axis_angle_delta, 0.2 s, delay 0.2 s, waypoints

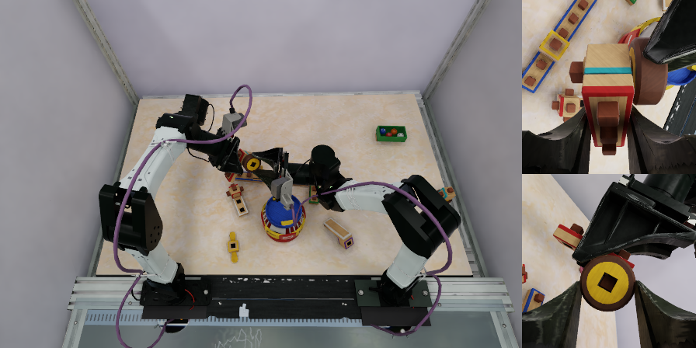R 307 71 207, 9 100 1, 47 -5 88, 51. L 316 123 182, 7 -76 -65, -80 -43 42, 31. Camera -157 25 959, 50 4 -87, 1 -100 -4

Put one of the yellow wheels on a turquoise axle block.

right position: -0.5 0.4 -0.6; rotation: -0.59 0.59 0.55 1.6; gripper: 3.8
left position: -0.3 0.4 -0.7; rotation: 0.77 0.46 0.45 1.8; gripper: 1.8
